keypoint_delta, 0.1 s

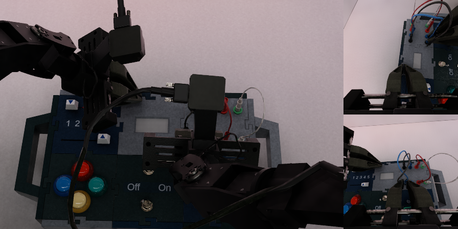R 36 647 280, -1 76 65, 100 5 -4, 6. L -59 663 352, 59 80 8, 12 2 -99, 0. Camera 757, 0 90 44, 100 0 0

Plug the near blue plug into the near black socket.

R501501501485501498515502497 L497508496496504495496505495
